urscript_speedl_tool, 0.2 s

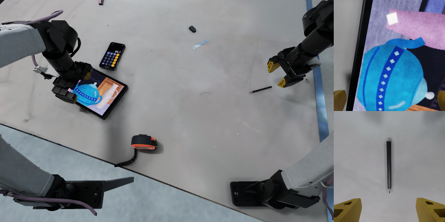R 408 467 323, -1 100 -1, 28 -1 -96, 54. L -329 505 295, -16 99 -1, 24 5 97, 94. Camera 561, 1 93 37, 100 -1 0

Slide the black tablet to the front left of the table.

speedl(in_tool([0.002, 0.000, 0.002, 0.00, 0.00, 0.00]), a=5) # right
rq_move(106) # right
speedl(in_tool([-0.146, 0.004, -0.014, -0.04, 0.01, 0.26]), a=5) # left
rq_move(0) # left
